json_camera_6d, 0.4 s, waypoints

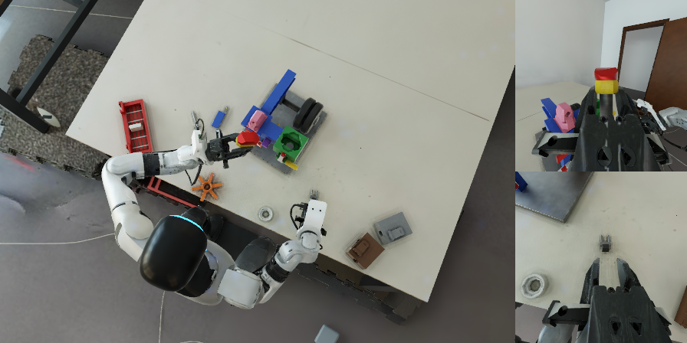R 162 114 1378, 18 -55 81, 97 23 -7, 30. L -24 -74 1178, 93 -22 -31, 11 94 -33, 29. Camera 1398, 0 -23 -97
{"right": {"position": [0.162, 0.114, 1.378], "rotation": [0.148, -0.802, -0.579, 0.972, 0.226, -0.065], "gripper": 0.030}, "left": {"position": [-0.024, -0.074, 1.178], "rotation": [-0.360, -0.275, -0.892, 0.115, 0.935, -0.334], "gripper": 0.029}}

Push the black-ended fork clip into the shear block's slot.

{"right": {"position": [0.165, 0.097, 1.402], "rotation": [0.144, -0.800, -0.582, 0.977, 0.209, -0.046], "gripper": 0.029}, "left": {"position": [-0.024, -0.074, 1.178], "rotation": [-0.361, -0.276, -0.891, 0.114, 0.935, -0.335], "gripper": 0.000}}
